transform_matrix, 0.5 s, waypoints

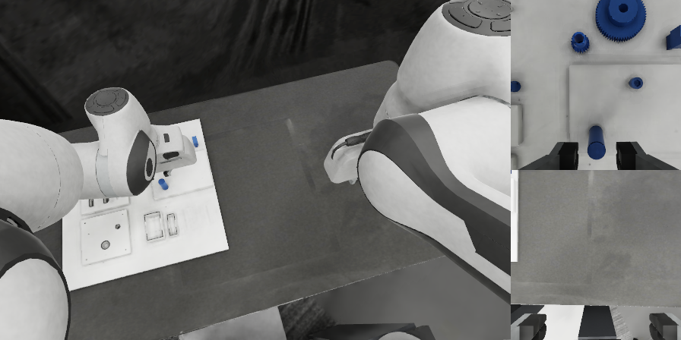R 325 -249 316, -4 -1 -100, -1 -100 1, 78. L 550 136 81, -1 -2 -100, -5 -100 2, 27. Camera 167 8 790, 41 -12 -90, -30 -95 -1
right matrix: 0.999 -0.006 -0.037 0.325 -0.006 -1.000 -0.010 -0.249 -0.037 0.010 -0.999 0.316; gripper: 0.078
left matrix: 0.999 -0.049 -0.008 0.550 -0.049 -0.999 -0.017 0.136 -0.007 0.018 -1.000 0.081; gripper: 0.027

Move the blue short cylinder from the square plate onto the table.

left matrix: 0.999 -0.042 -0.008 0.544 -0.042 -0.999 0.003 0.136 -0.008 -0.003 -1.000 0.052; gripper: 0.030
